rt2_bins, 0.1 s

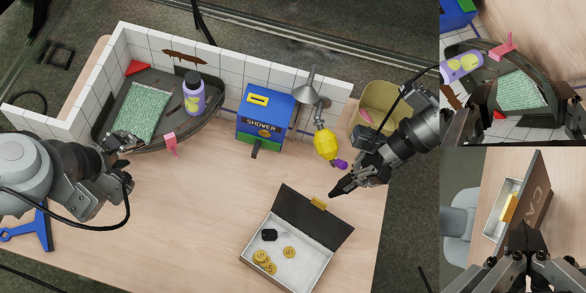R 425 -27 174, -50 49 -71, 85 16 -49, 0. L 363 338 235, 57 -13 -81, -71 42 -56, 43. Camera 83 78 994, 41 14 -90, 32 -95 0

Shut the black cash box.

0 129 128 129 128 128 128 255 116 143 121 111 137 141 144
